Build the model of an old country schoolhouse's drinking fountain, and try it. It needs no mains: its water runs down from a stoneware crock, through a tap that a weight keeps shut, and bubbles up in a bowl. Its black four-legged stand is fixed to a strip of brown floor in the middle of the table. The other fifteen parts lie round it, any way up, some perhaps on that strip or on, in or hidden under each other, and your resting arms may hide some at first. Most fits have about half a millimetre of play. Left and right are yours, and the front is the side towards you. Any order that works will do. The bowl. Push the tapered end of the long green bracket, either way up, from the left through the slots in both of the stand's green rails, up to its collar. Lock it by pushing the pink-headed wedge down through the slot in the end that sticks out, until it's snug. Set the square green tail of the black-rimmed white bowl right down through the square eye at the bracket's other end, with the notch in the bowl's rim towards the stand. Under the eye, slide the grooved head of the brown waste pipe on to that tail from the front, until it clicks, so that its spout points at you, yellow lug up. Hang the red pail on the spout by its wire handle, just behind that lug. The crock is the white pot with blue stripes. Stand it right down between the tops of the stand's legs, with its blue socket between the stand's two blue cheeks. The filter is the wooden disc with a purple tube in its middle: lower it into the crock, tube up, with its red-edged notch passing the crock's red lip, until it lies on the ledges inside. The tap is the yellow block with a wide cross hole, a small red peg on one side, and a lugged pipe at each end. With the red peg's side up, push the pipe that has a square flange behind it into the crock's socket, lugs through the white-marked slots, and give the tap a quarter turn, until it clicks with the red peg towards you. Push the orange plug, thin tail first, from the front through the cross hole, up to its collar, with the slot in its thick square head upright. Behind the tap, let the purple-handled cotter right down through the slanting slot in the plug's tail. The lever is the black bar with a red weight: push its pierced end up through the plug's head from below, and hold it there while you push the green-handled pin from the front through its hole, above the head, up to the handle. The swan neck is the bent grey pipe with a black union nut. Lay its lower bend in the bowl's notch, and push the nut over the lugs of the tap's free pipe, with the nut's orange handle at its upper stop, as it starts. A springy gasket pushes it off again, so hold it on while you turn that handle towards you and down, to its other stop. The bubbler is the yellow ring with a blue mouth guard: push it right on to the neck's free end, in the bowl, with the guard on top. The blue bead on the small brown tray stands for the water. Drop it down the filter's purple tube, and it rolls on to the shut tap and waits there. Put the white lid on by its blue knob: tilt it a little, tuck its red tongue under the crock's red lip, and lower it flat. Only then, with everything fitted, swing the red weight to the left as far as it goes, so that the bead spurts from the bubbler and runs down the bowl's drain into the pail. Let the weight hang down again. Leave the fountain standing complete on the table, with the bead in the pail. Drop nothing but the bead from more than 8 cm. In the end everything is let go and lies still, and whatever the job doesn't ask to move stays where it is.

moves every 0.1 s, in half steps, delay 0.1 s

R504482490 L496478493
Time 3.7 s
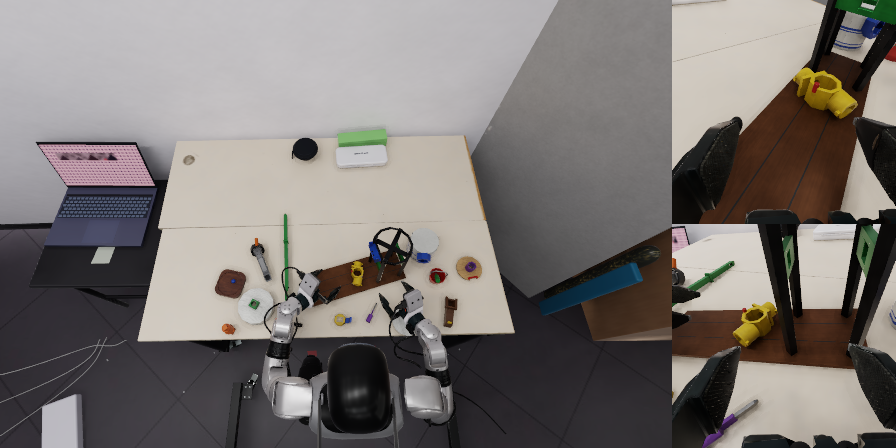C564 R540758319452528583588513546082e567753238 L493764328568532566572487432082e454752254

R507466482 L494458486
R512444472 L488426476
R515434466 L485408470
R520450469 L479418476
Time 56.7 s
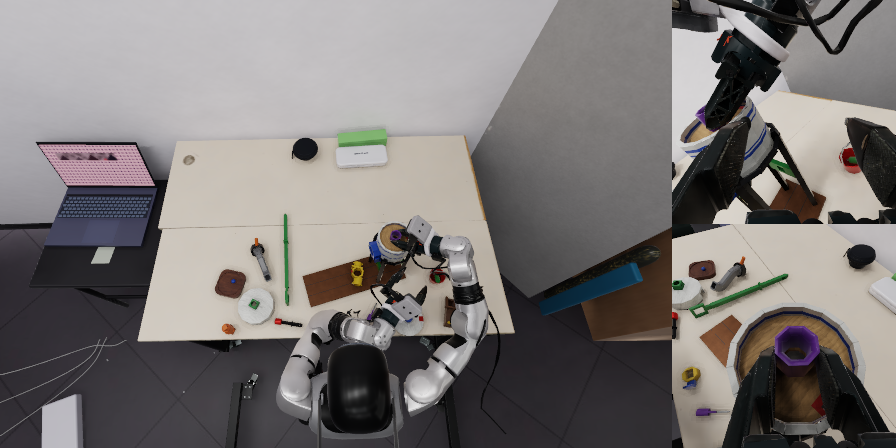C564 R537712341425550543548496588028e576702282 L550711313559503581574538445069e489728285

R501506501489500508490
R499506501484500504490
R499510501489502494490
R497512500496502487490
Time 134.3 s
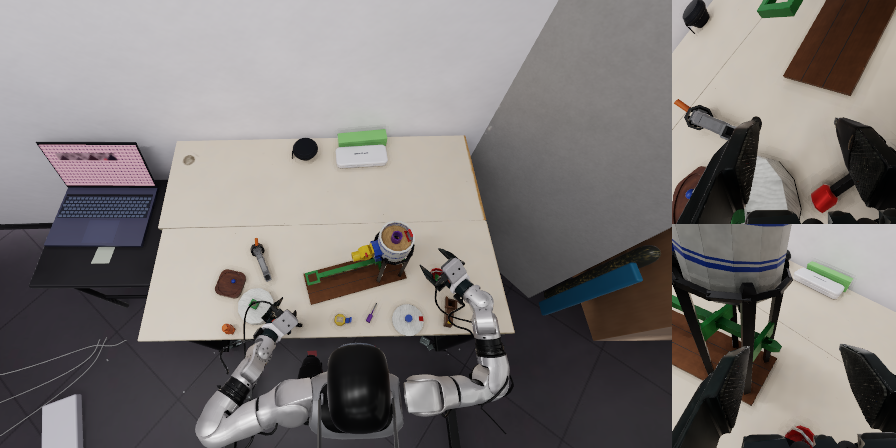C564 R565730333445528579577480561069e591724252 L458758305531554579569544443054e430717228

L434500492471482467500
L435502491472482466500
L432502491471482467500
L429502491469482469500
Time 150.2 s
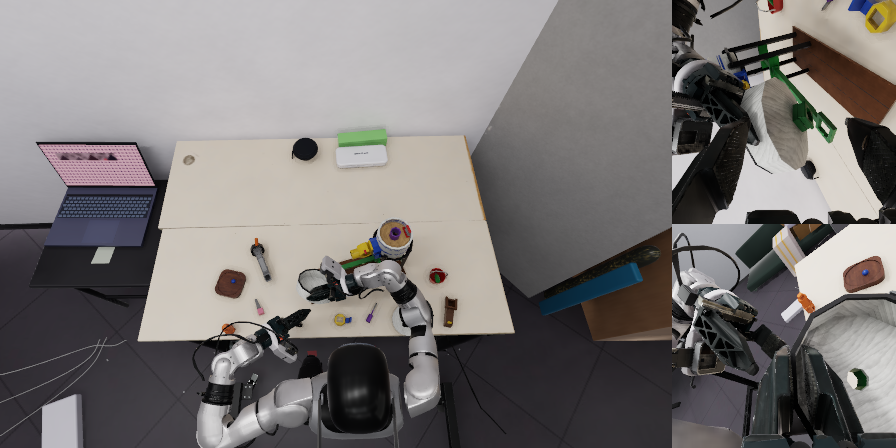C564 R477725303409537483506554584010e550720292 L476732294575538554462592488070e430718226

R480522531540510475491e484468507 L491520508469490466500
R481520532543510475491 L491520508471488464500
R481520532541510476491 L491522508469490463500
R481518535543512478491 L494520508469490463500
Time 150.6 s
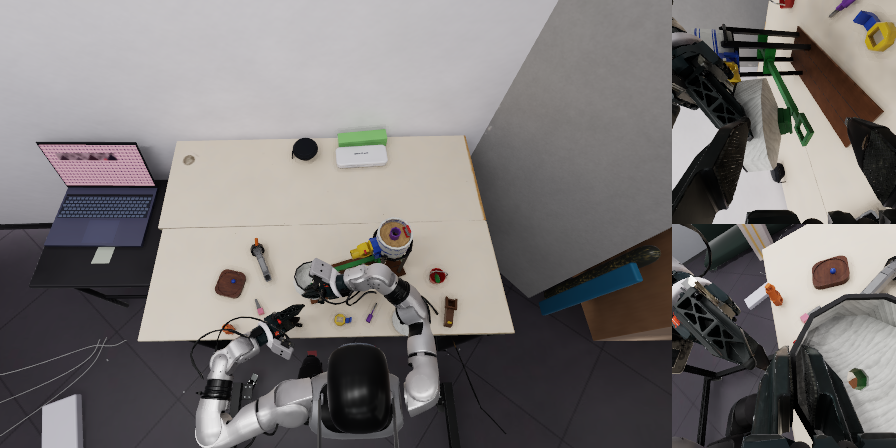C564 R473729307416554498517530594010e546715293 L473737296577533554483593467070e430717228

R483514537541512479491 L496520510469490463500
R484512538541512479491 L496520510469490463500e497508514
R487508535537510483491 L497520511471490464500
R490508532531508486491 L497522511469490463500
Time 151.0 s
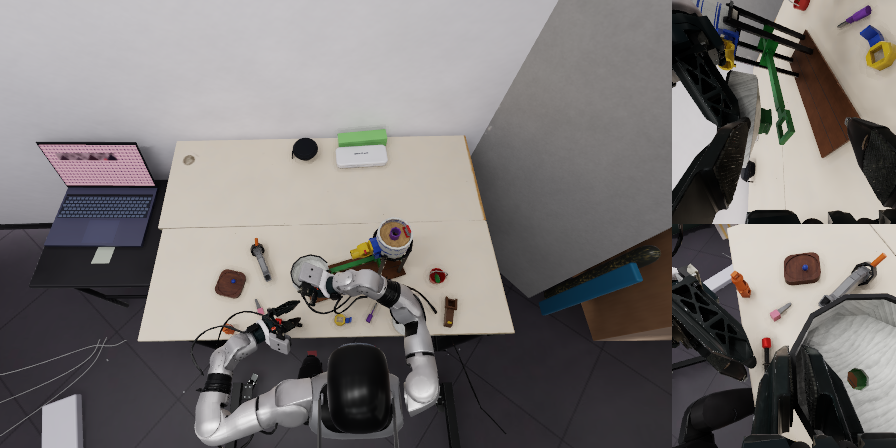C564 R471732310422562511522510597009e543713293 L471740298579528554501588453070e429718231

R494510525523506492491 L497524511469490463500
R497512520514506497491 L498522513471492461500
R498514516508506500491 L498522513471492461500
R500516514506504500491 L500522514471492461500
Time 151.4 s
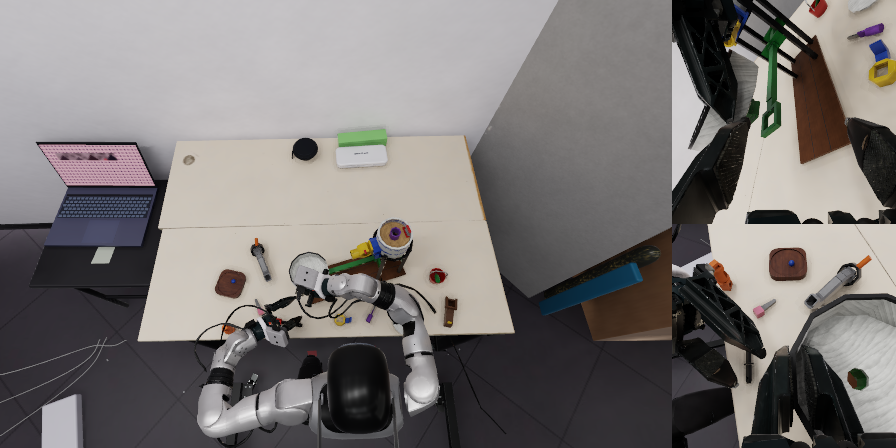C564 R470736312425564517524502597009e541713293 L470745301581521555521577439070e429721235

R498508513506504500491 L500522514471492461500
R501500513506504500491 L500520517471492461500
R500494511504504501491 L501520518471492461500
R500494511 L501522521471492461500
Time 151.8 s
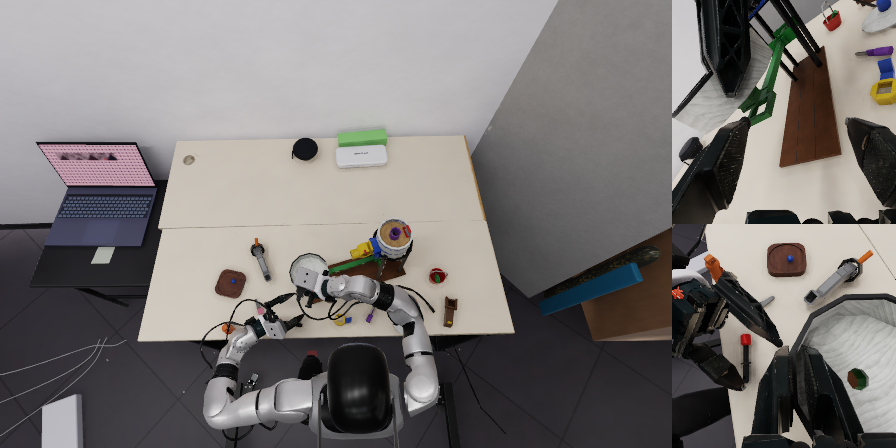C564 R470737312425564518524501597009e541715293 L470749304582513556539559429070e430726238

R501494513 L503522523472492463500
R501494513 L503520523472492466500
R500494511 L504518521475494469500
R500494508 L504514518479496473500
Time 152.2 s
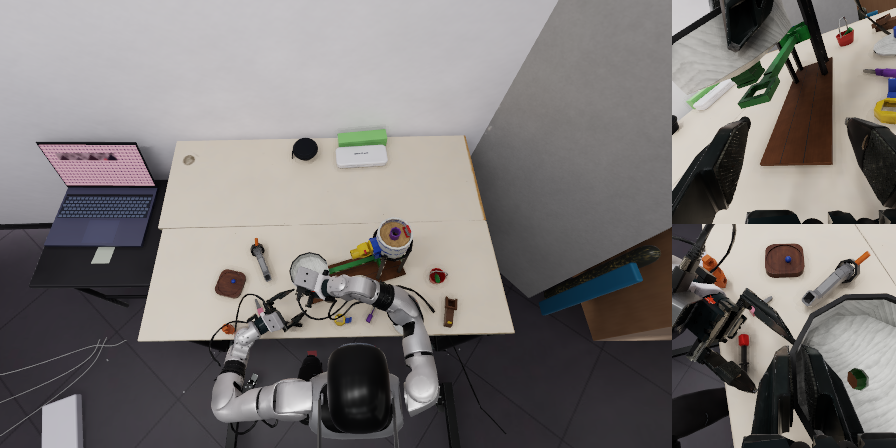C564 R470737313425564519525500597009e541715293 L470754308581507559552538424070e432731241

R500496506 L504508513486498480500
L504504510489498486500
L506504511489498486500
L507504513489498483500
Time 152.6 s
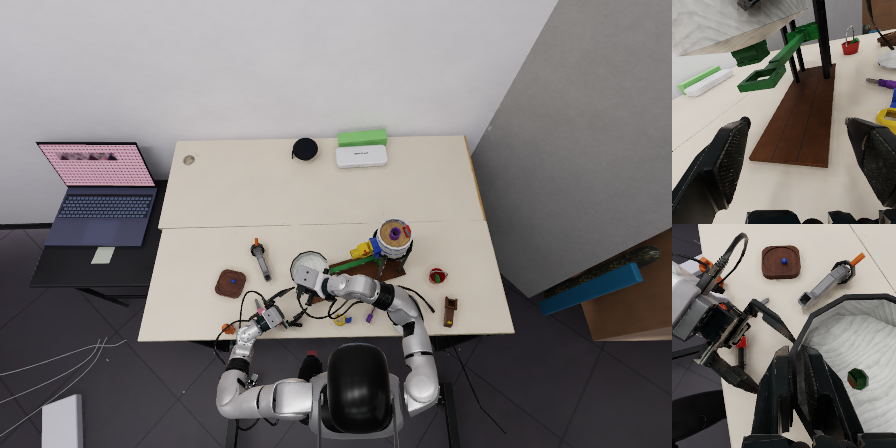C564 R470737314425563520526500597009e541715293 L470756310580505560557526422070e433734243

L506500509493500487500
L506500509494500489500
L507500510493500487500
L508500509494500489500
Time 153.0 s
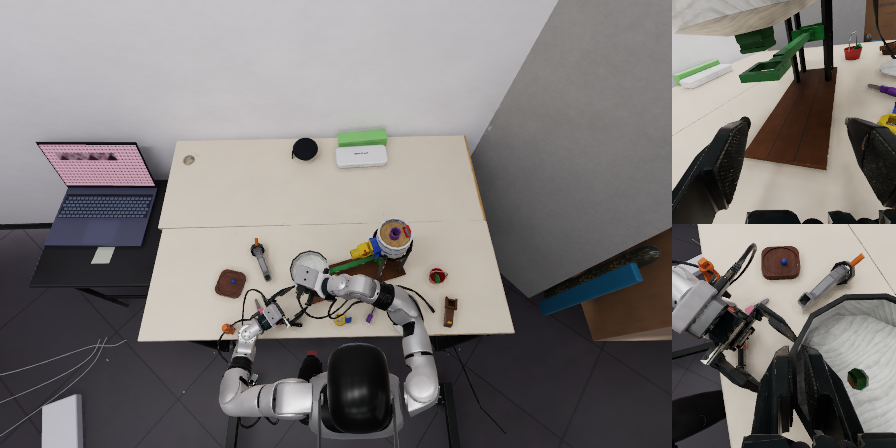C564 R470737314425563520526500597009e541715293 L471758312579503561559518422070e434736244

L507496504497500494500
L506492503
L507490501
L508490500
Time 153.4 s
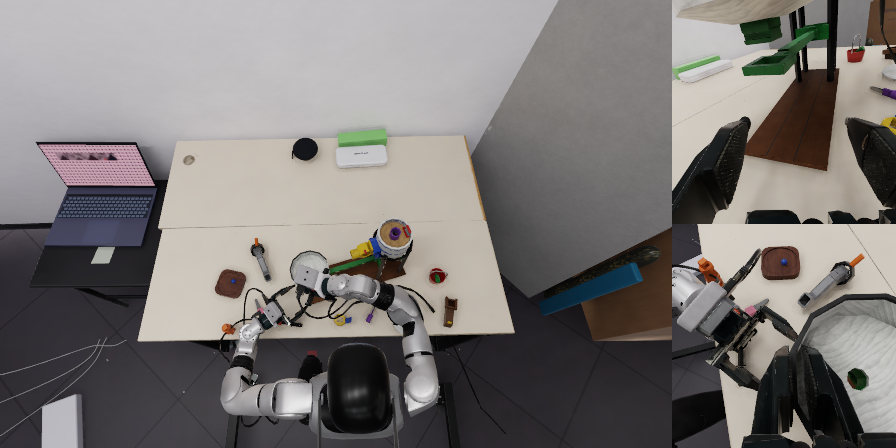C564 R470737314425563520526500597009e541715293 L471759313579503562561515422070e435737244

L508490500
L506492500
L503494500
L501494501
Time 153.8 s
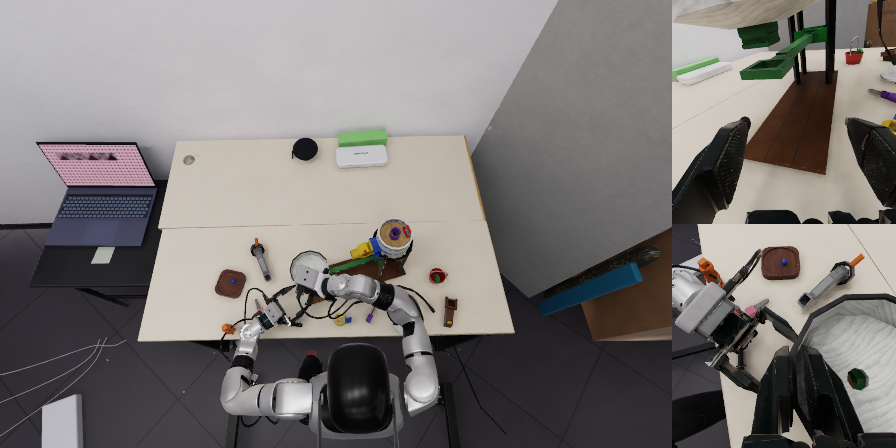C564 R470737314425563520526500597009e541715293 L472758313579502561560515421070e435737244

hold
hold
hold
hold
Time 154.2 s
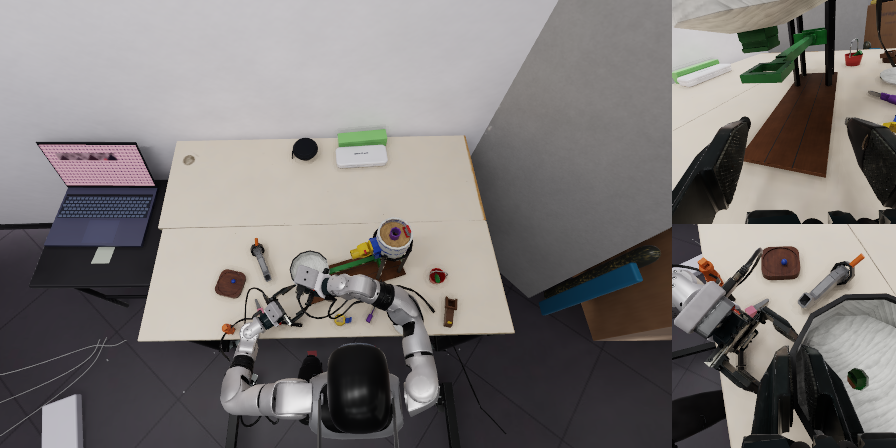C564 R470737314425563520526500597009e542715293 L472757313579501561560515421070e435736244

R501508499500498500491
R503514497500496500491
R506520497500494500491
R506522494500494500491
R504516496
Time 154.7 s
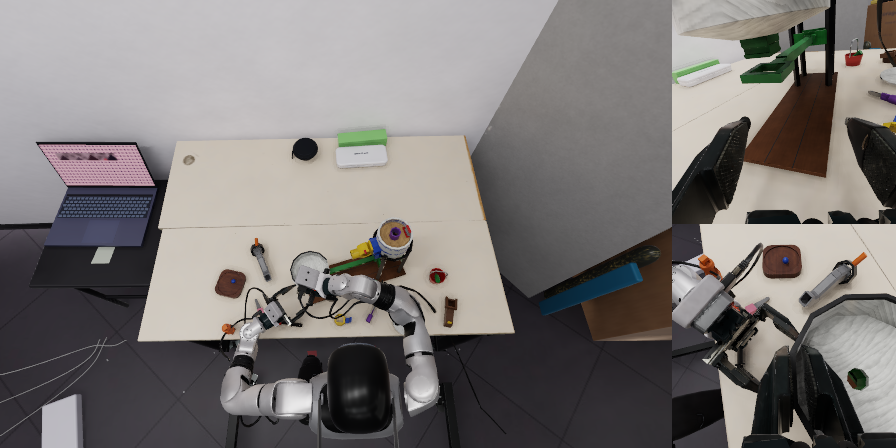C564 R471739314425563519524500597009e543716293 L472757313579501561560515421070e435736244

R501512496
R501510496
R500510497
R500510497
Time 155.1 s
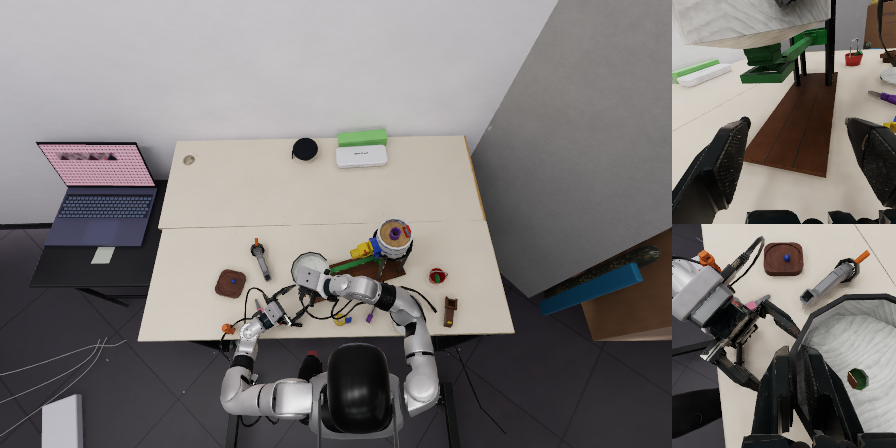C564 R471740314424563518523499597009e543717293 L472757313579501561560515421070e435736244

R501510499
R501510496
R501508496
R501508499
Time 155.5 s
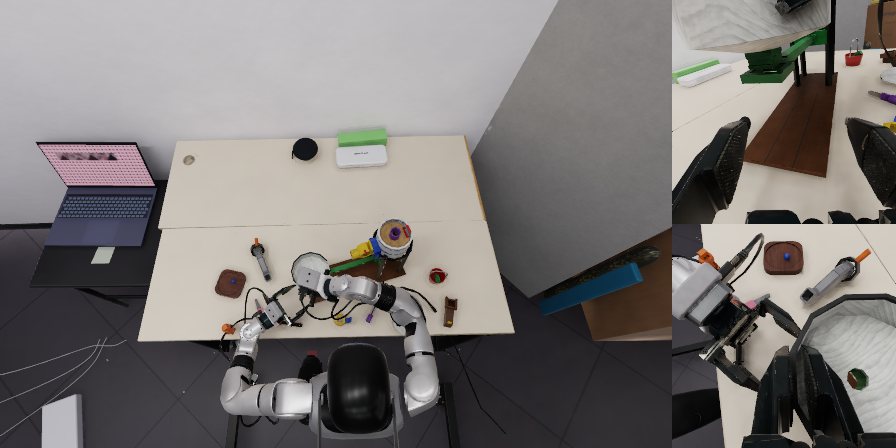C564 R471740314424563518523499597009e543717293 L472757313579501561560515421070e435736244

R500508497
R499510499
R501510499
R501510496
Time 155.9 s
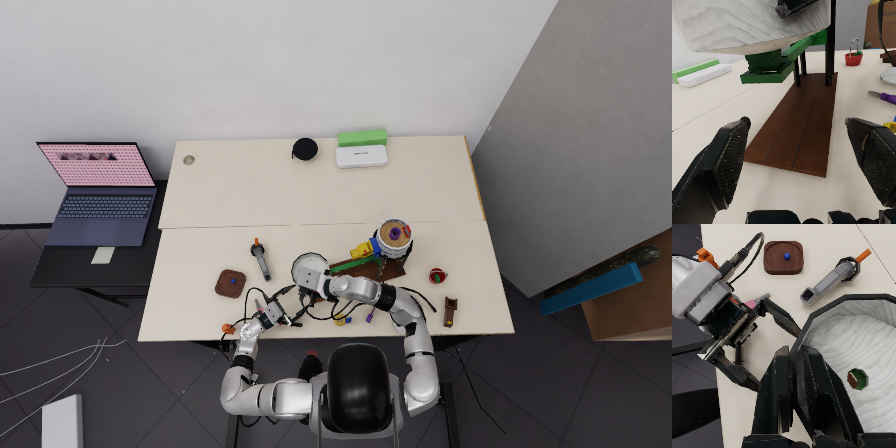C564 R471741314424563518523499597009e544717293 L472757313579501561560515421070e435736244

R503510497
R501508499
R500508497
R500506497
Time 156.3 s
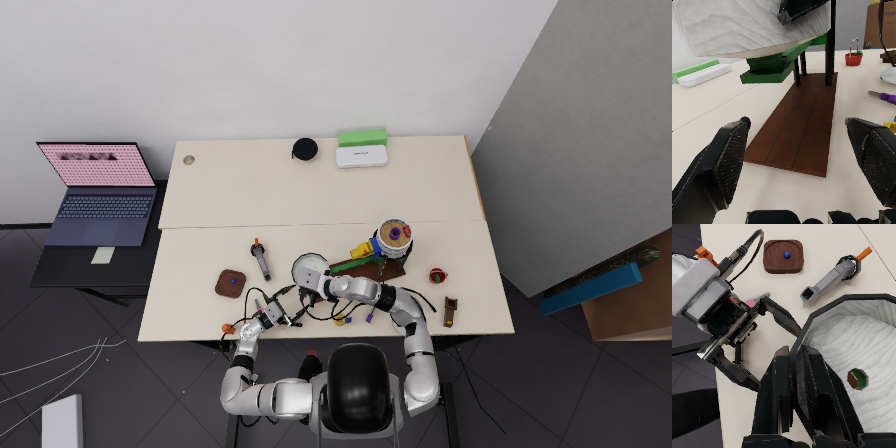C564 R471741314424563518523499597009e544718293 L472757313579501561560515421070e435736244

R500506497
R501506496
R501506496
R501506496
R500504497
R500504497
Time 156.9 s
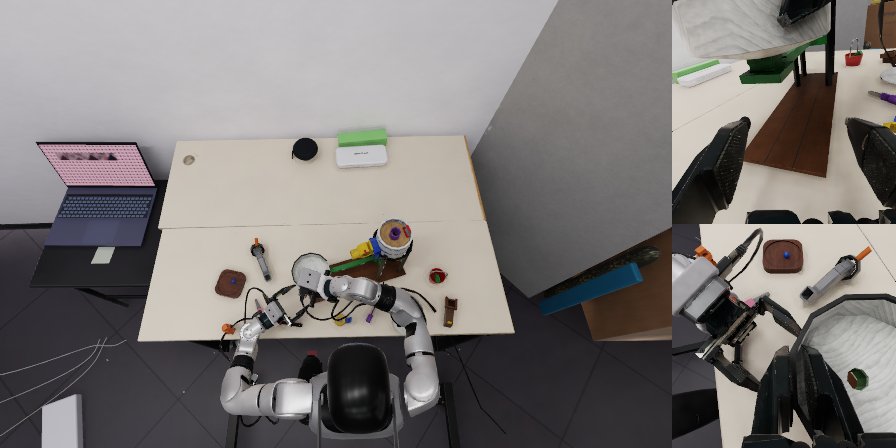C564 R471742314424563518523499597009e544718293 L472757313579501561560515421070e435736244

hold
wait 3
R500506500
R500512500
R500512500
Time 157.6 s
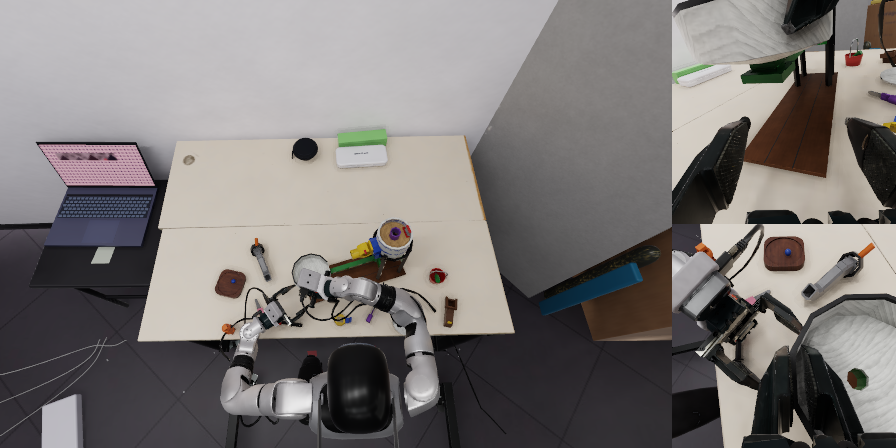C564 R471743313425563517523500597009e544718293 L472757313579501561560515421070e435736244

R499510501503498500491
R499512501
R499510501
R500506500
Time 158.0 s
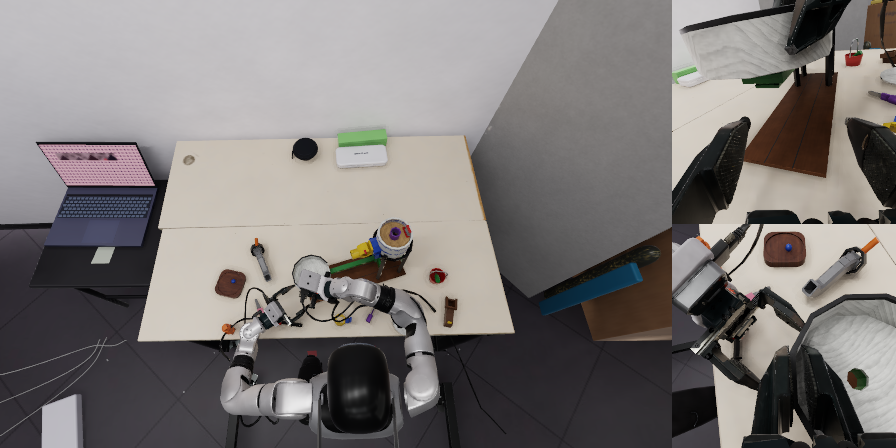C564 R471745314424563518523499597009e544720293 L472757313579501561560515421070e435736244

R501504499
R501504499
R501504499
R501504499
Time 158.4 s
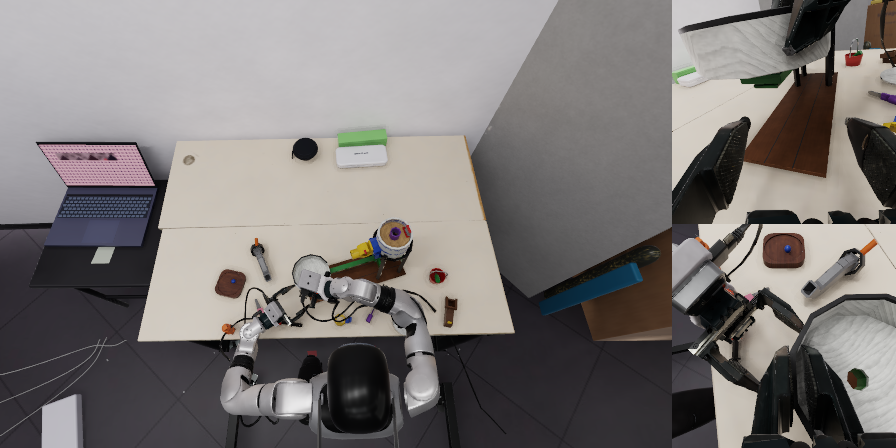C564 R471745314424563518522499597009e544720293 L472757313579501561560515421070e435736244

R501504499
R501504499
R501504499
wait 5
R501502499499500499522 L496502499500504506500
R501502499499500499522 L494504497501508513500
R500498500500500500517 L487508496504514524470
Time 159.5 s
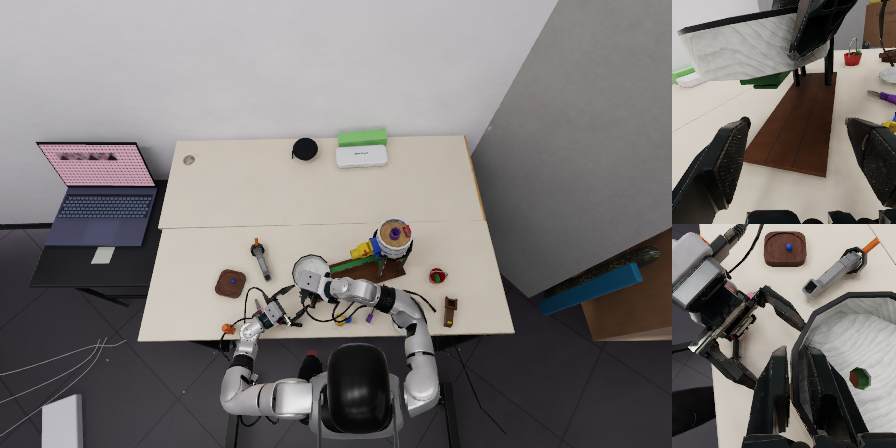C564 R471746313425564517521500598029e544720293 L471757313581504558557518420064e434735245

R499492504 L483512494505520534470
R501482504 L477514494507522541481
R503472503 L476514493507522541500
R507458499 L475514491507522541500
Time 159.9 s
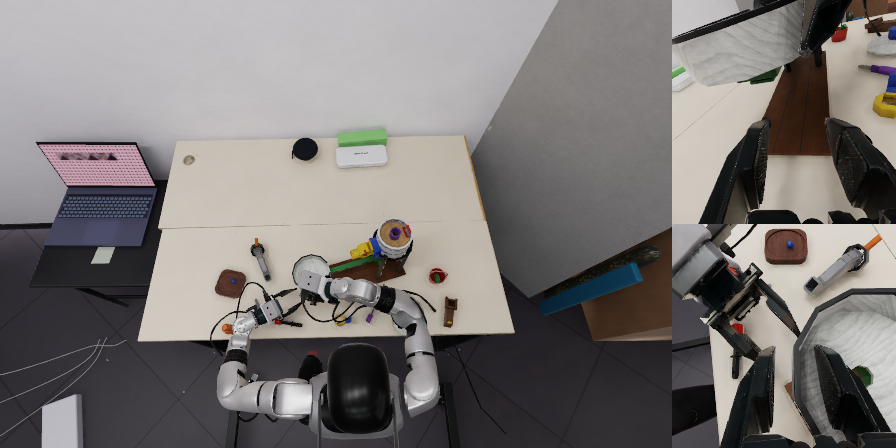C564 R472745313425564517522500598030e545719293 L468758312585518549542531415040e433732248

R509450497 L473514493507524541500
R509452497 L472516494508524543500
R507458496 L472516494508522543500
R503472497 L470518493507522544500
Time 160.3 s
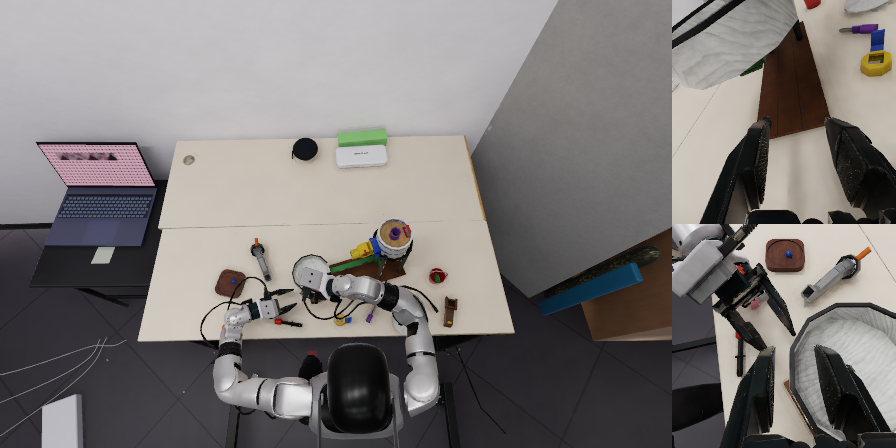C564 R473738313425563517522500598030e545716293 L464759311585536538521544413039e432729252

R501484499 L470518493505522542500
R500490500 L470518493505522542500
R500492503 L469520491505522542500
R500492503 L468520490504522544500
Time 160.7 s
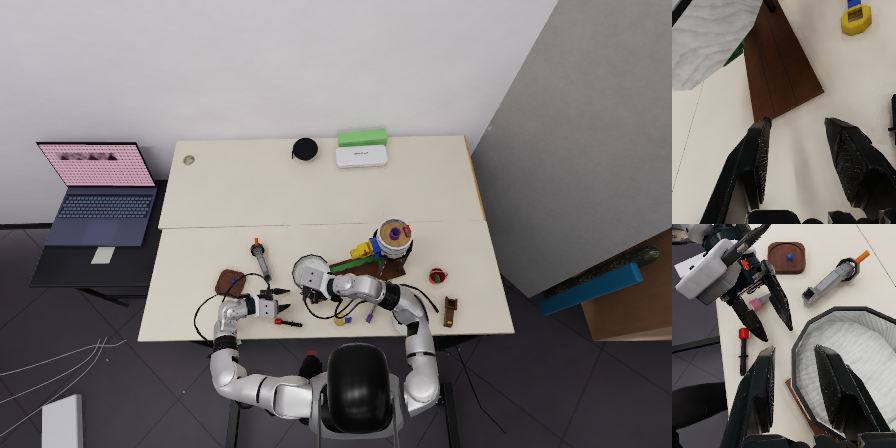C564 R473737313425563517521500598030e545715293 L460761311579554529497551414039e431726255

R500492503 L466518491504522544500
R500494503 L465518493504520544500
L465518493505520542500
L465518493504520544500
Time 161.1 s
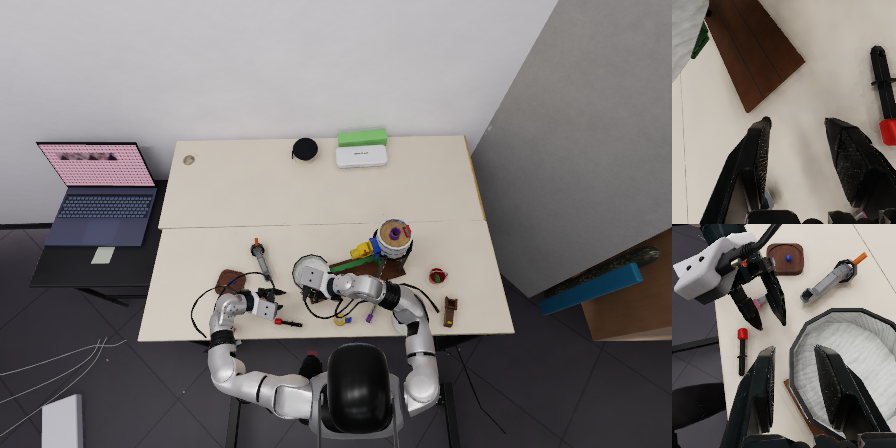C564 R473736313425563518522499598030e545714293 L455763310567571522473551418039e431723257

L463516494505522545500
L463514494505522545500
L465512493507522544500
L466512494505522542500
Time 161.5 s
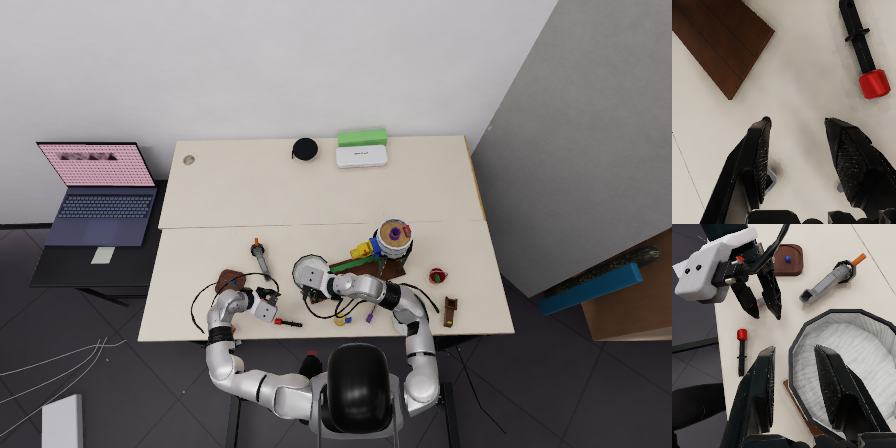C564 R473736313424563518522499598030e545714294 L448765309547587517448543426039e431720259

L466508497505522542500
L465506501508522543500
L462508498507522544500
L463506500508522543500
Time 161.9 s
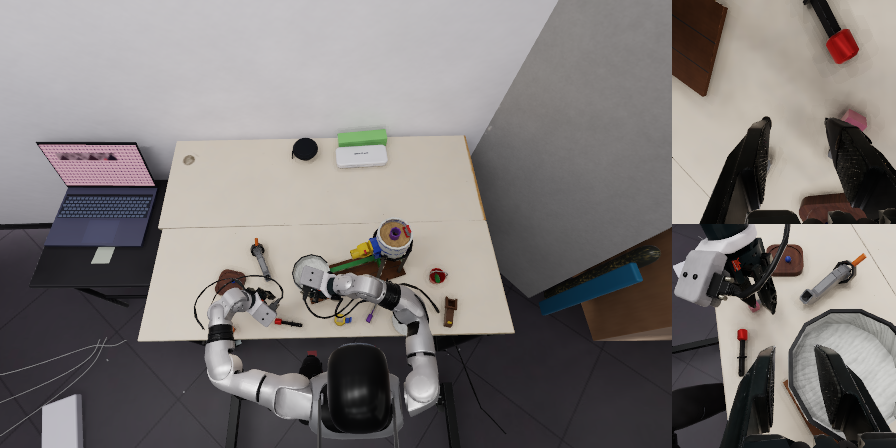C564 R473736313424563518522499598030e545714294 L444766308530594515431532435039e430718259

L463502502508522543500
L463502502509522544500
L466502502508520540500
L473500504507514530500
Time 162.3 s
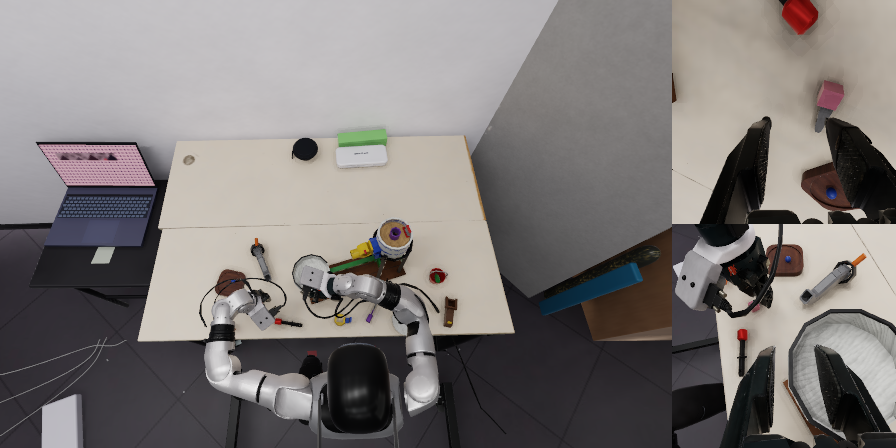C564 R473736313424563518522499598030e545714294 L438767308509598517417516447039e430717258

L476498504507510524500
L477500503505508523500
L475498503507510524500
L480498505505508520500
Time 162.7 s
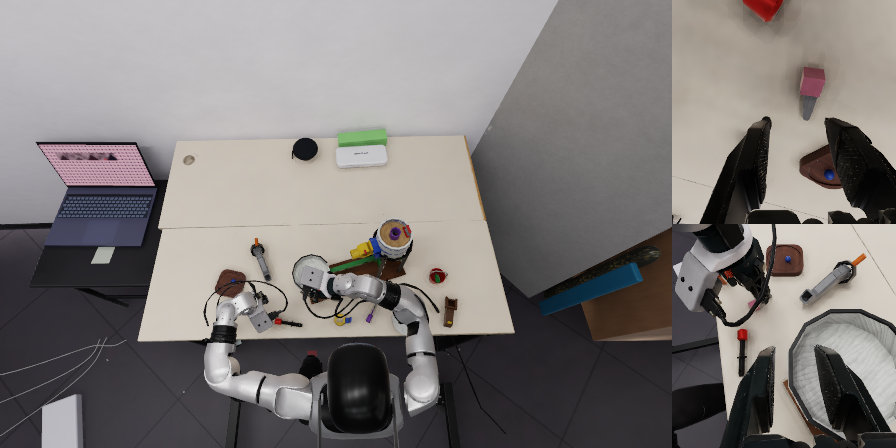C564 R473736313424563518522499598030e545714294 L436767308498598519412507453039e430717257

L479498504505506520500
L479498504504506518500
L484498504504502513500
L490496504503500509500
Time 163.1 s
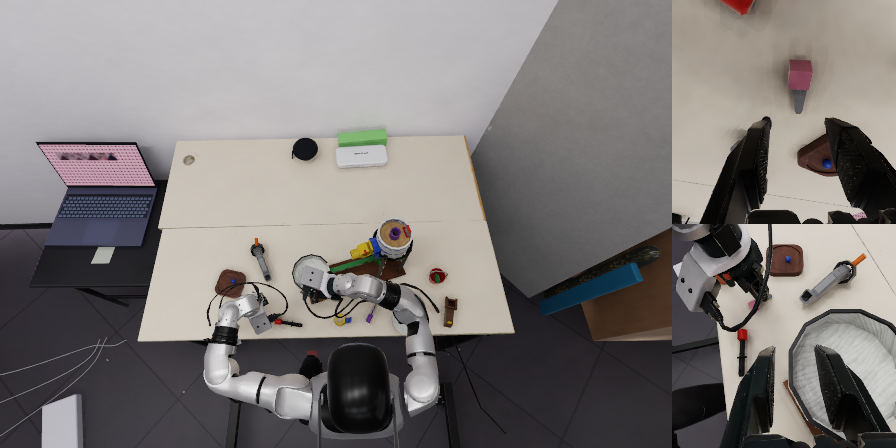C564 R473736313424563518522499598030e545714294 L433767308490597521409500458039e430717257

L493496504
L491496503
L491498503
L491498503
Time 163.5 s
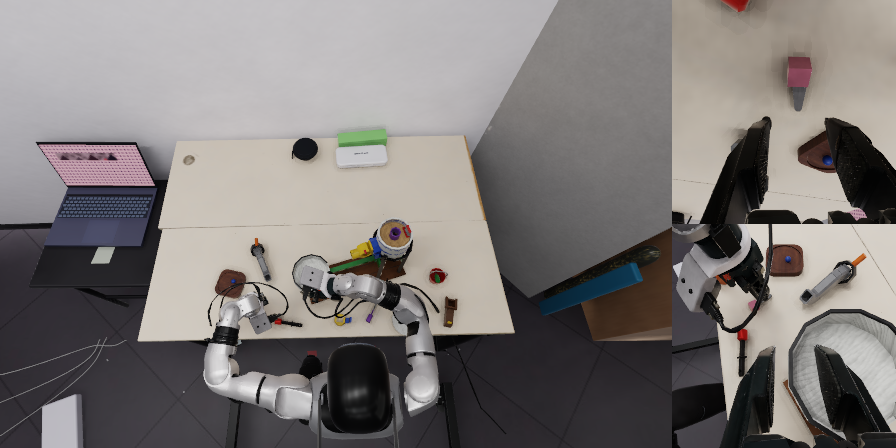C564 R473736313424563518522499598030e545714294 L433767308489597522409499458039e429717257

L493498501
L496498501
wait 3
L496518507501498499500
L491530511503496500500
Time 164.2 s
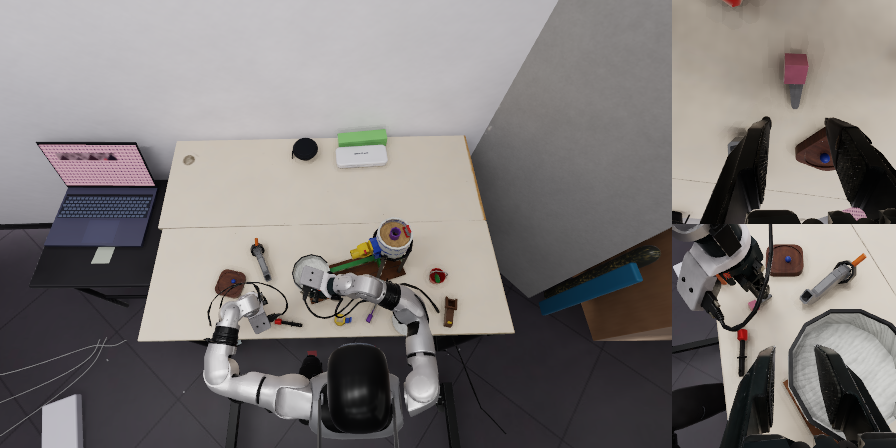C564 R473736313424563518522499598030e545714294 L433767309488597522410498457039e430717257

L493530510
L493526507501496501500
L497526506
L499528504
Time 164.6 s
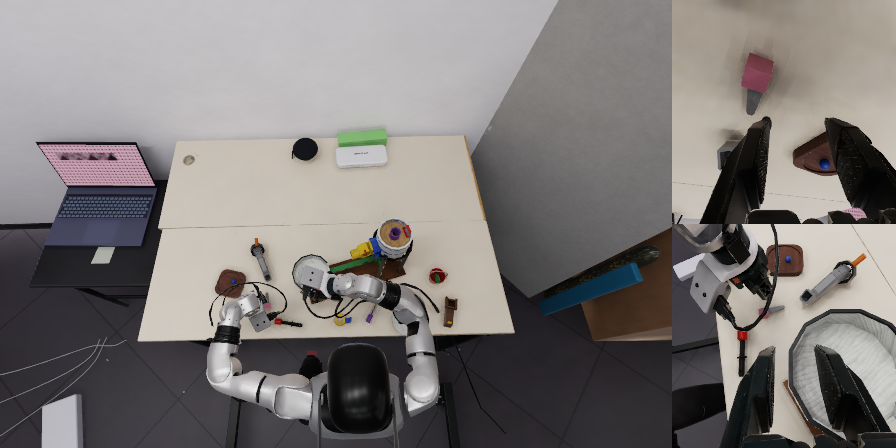C564 R473736313424563518522499598030e545714294 L431771311487596524411499455039e430720258

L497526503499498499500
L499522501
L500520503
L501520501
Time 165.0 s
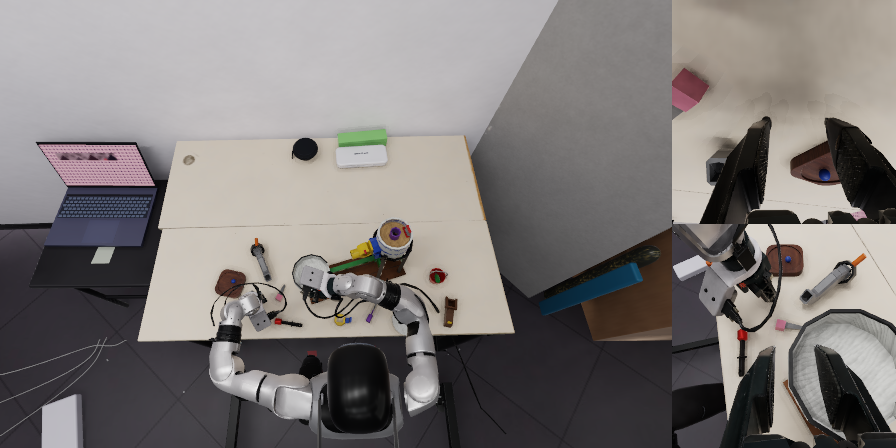C564 R473736313424563518522499598030e545714294 L430775312487596524412499453039e431722259

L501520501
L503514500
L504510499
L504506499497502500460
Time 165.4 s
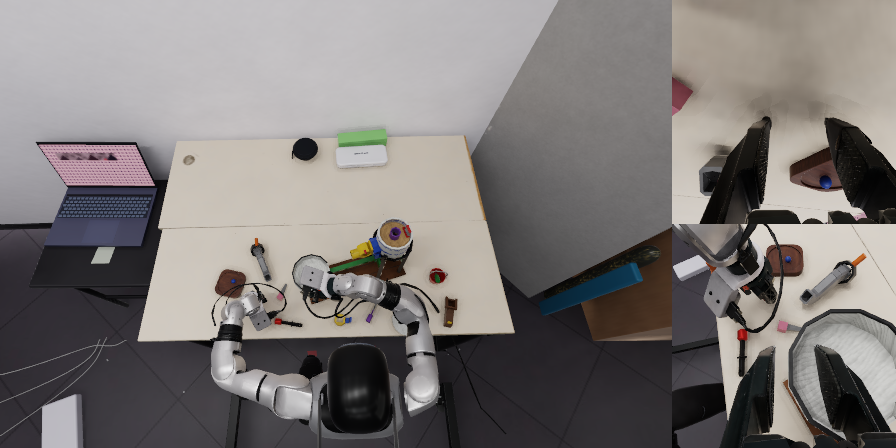C564 R473736313424563518522499598030e545714294 L430776312486596524412499453039e431723259

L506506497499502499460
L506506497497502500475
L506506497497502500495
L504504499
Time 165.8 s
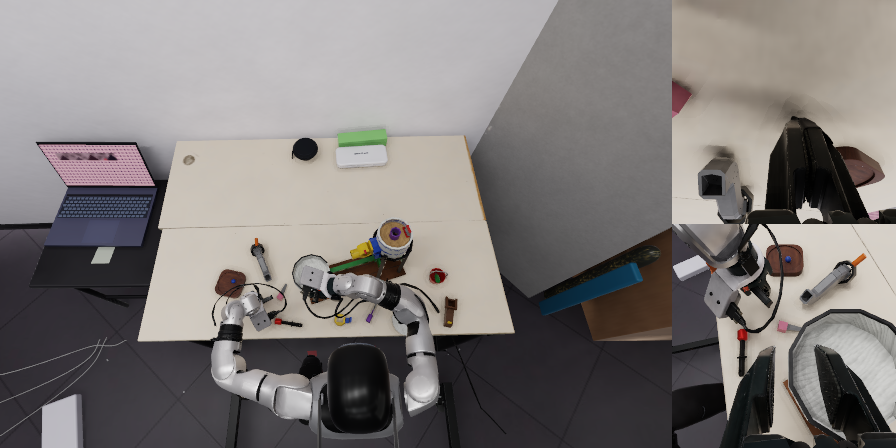C564 R473736313424563518522499598030e545714294 L430777312487596524412499453000e432723259

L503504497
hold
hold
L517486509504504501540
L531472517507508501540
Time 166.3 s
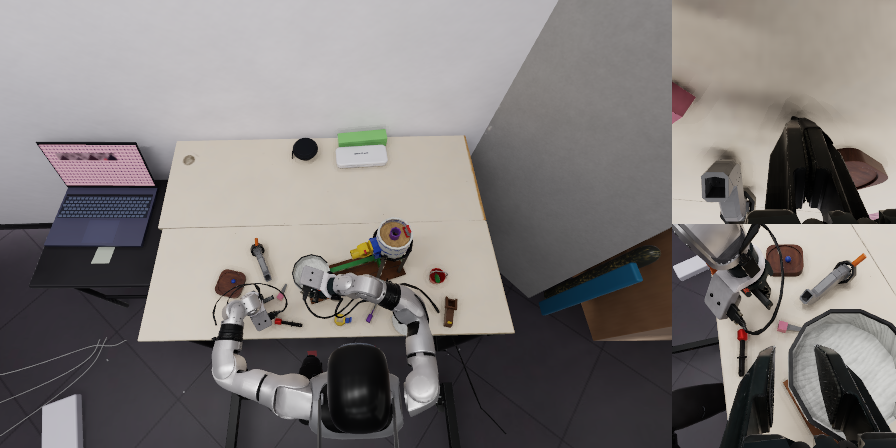C564 R473736313424563518522499598030e545714294 L431777312486596523411498454010e432723259

L539464532516518502529
L543462541523526500509
L538468541525534503500
L532472541525538503500
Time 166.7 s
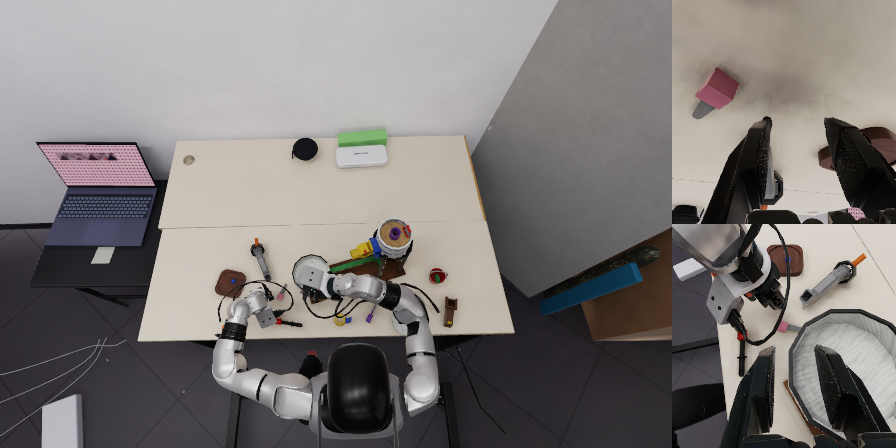C564 R473736313424563518522499598030e545714294 L437772317489593534406501467039e432723260

L531476534523542503500
L529480527521544504500
L529482519518544504500
L530484513514544506500
